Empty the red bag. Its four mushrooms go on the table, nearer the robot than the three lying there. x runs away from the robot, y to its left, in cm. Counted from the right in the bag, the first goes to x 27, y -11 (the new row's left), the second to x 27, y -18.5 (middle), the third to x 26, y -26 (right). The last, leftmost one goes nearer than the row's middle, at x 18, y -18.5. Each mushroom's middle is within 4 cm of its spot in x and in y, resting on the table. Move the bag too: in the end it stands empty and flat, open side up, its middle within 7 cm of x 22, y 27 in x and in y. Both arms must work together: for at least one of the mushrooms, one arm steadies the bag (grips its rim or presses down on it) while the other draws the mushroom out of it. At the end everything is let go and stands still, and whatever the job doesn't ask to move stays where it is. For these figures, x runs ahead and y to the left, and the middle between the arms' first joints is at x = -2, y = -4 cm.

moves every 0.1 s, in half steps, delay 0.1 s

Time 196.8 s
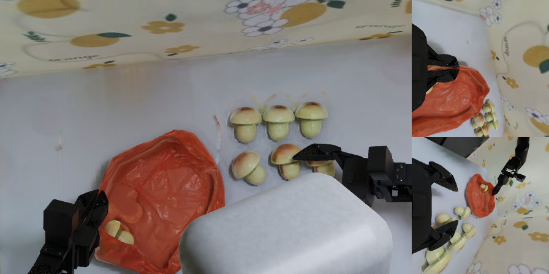C577 R538752284412548508516513598089e644672229 L448756280517569570597500476001e415671162

R438496493509478507500
R440498493509478507500e461560506
R433500490509474505500
R438498493507478505500
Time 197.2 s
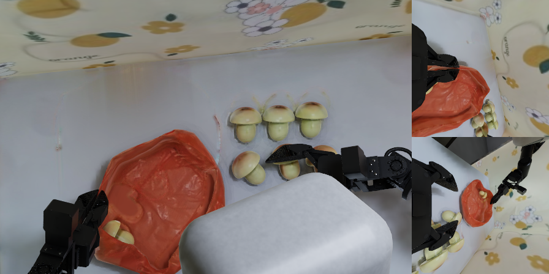C577 R525752282410544495498507600089e637683230 L448756280517569570597500476001e415671162

R440496493507478505500
R435500488509474505500
R439498491509478505500
R439498491509478505500
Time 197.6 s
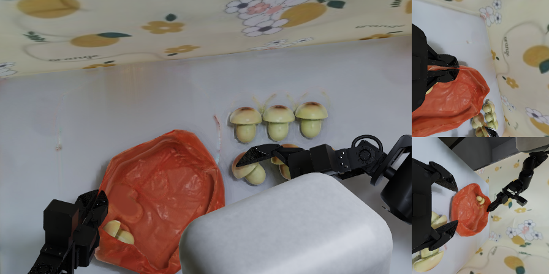C577 R513752279411542482481501598089e628693235 L448756280517569570597500476001e415671162

R433500486509474505500
R439496489507476505500
R439498491507476505500
R433500490509474505500e430538532
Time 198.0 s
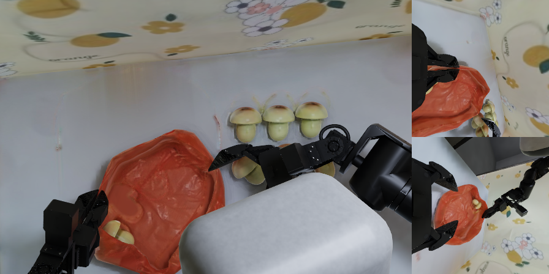C577 R502752277414540470465495593089e619700241 L448756280517569570597500476001e415671162

R435498488507478505500e435532527
R437502488507478505500
R434508484509474505500
R434506484509476505500
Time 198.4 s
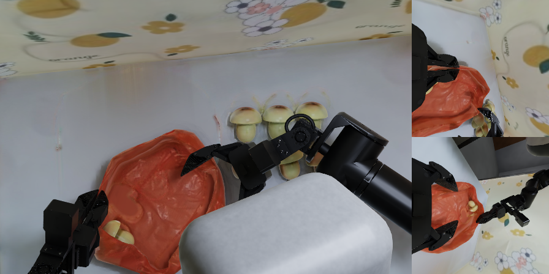C577 R489752274418539458450488586089e606706248 L448756280517569570597500476001e415671162

R438512482508478503500
R437520478508476503500
R435522476507476505500
R458516485506486503500
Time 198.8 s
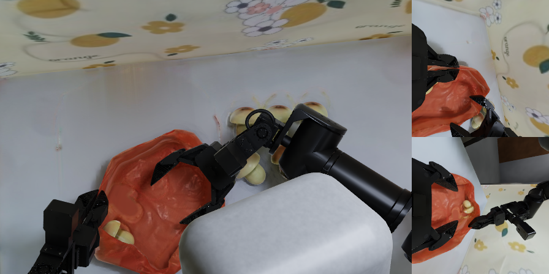C577 R476755270425539447437482575089e592708255 L448756280517569570597500476001e415671162

R470518487504490501500
R472520486504488501500
R468518483504488503500
R475516488502492502500
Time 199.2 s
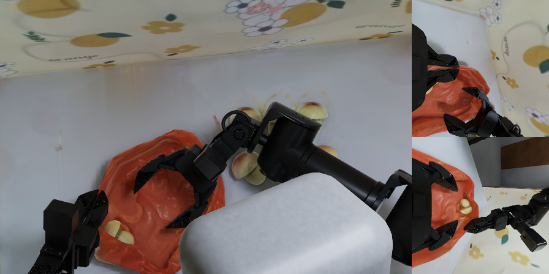C577 R470758267429540442431478569089e582708259 L448756280517569570597500476001e415671162

R481514489502494500500
R485512492502494500500e482490524
R487508494e486488526
R491510495502494498500
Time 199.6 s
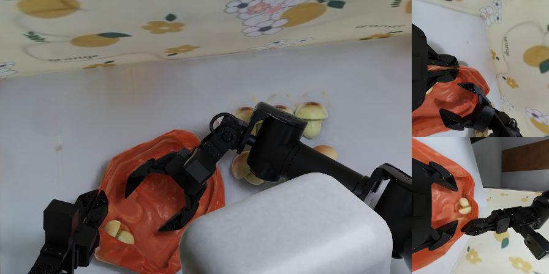C577 R466761266431540440429477567089e577707262 L448756280517569570597500476001e415671162

R491508493
R489504492502496500500
R491506493502496500500
R491504495e489490517
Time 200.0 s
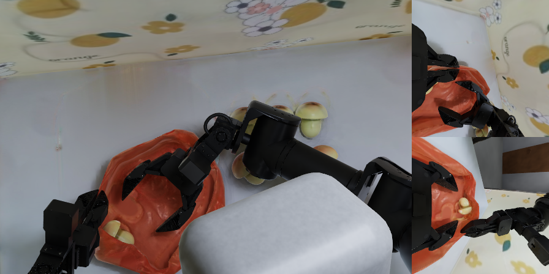C577 R465762265432541438427477564089e574706264 L448756280517569570597500476001e415671162

R495502495e496492516
R502502498
R502502498
hold
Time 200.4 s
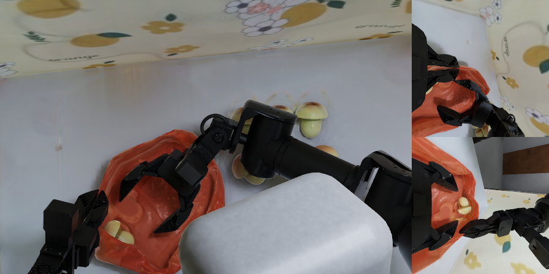C577 R464763264433541438427476564089e573705266 L448756280517569570597500476001e415671162

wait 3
R486514484498500502500
R472528469497502504500
R466532460
R471528463
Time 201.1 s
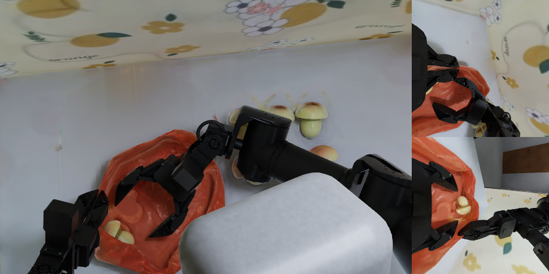C577 R460766261432539438428475565089e569706265 L448756280517569570597500476001e415671162

R474520472498500500500
R485512481
R488508484e487494508
R486508486e486492510
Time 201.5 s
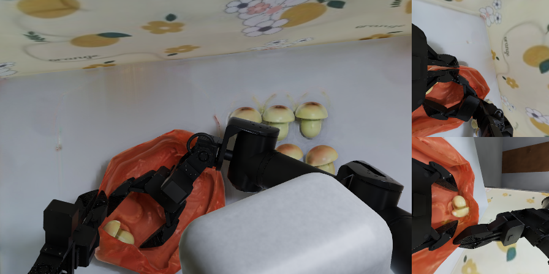C577 R456769257431538438428476565089e564706263 L448756280517569570597500476001e415671162

R490510486
R490506488
R489504490
R489504490
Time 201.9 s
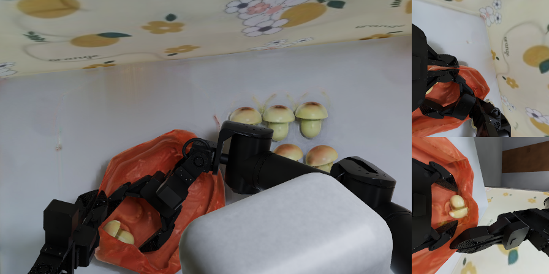C577 R454770255432539438428476565089e562705264 L448756280517569570597500476001e415671162

R491504491
R493504491
R495504491
R497502495e495488517
